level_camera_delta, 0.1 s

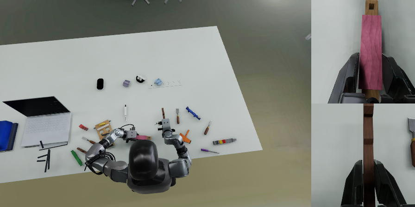R 63 1031 260, -8 71 70, 99 -1 12, 12. L -129 1067 178, 72 70 -3, -5 0 -100, 28. Camera 1083, 0 93 38, 100 0 0

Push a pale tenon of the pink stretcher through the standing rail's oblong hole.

R500500500500500500488 L499502496499501500472
